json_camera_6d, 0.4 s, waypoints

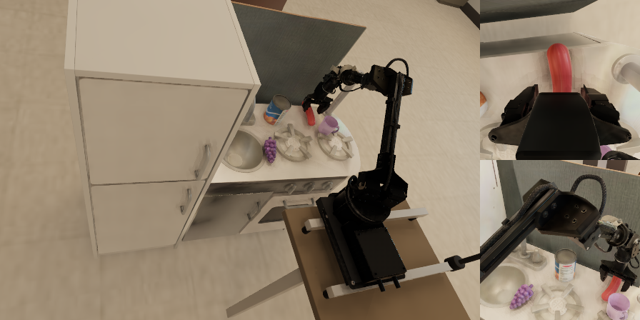R 250 -177 1074, -33 54 78, 93 7 35, 52. Camera 700, 32 -54 -78
{"arm": {"position": [0.250, -0.177, 1.074], "rotation": [-0.130, -0.841, 0.525, 0.934, 0.073, 0.349], "gripper": 0.052}}

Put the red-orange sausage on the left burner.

{"arm": {"position": [0.245, -0.166, 1.090], "rotation": [-0.126, -0.835, 0.535, 0.935, 0.081, 0.347], "gripper": 0.010}}
